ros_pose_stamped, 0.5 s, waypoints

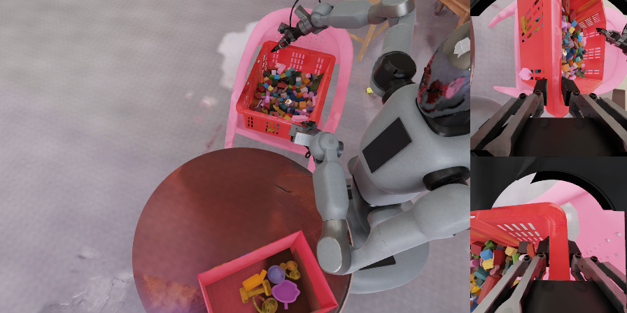R 193 -836 106, 63 -19 -75, -45 -88 -16, 23. L 180 -335 131, -5 -77 -63, -31 -59 75, 23. Camera 580 425 1229, -8 -51 -86, -99 15 0
right_pose: {position: {x: 0.1931, y: -0.8365, z: 0.1061}, orientation: {x: 0.903, y: -0.247, z: 0.353, w: 0.010}}
right_gripper: {position: 0.0232}
left_pose: {position: {x: 0.1796, y: -0.3350, z: 0.1310}, orientation: {x: 0.890, y: -0.152, z: 0.044, w: 0.428}}
left_gripper: {position: 0.0229}

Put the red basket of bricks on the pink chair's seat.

right_pose: {position: {x: 0.1878, y: -0.8408, z: 0.0096}, orientation: {x: 0.906, y: -0.240, z: 0.348, w: 0.004}}
right_gripper: {position: 0.0000}
left_pose: {position: {x: 0.1715, y: -0.3388, z: 0.0318}, orientation: {x: 0.894, y: -0.146, z: 0.044, w: 0.421}}
left_gripper: {position: 0.0000}
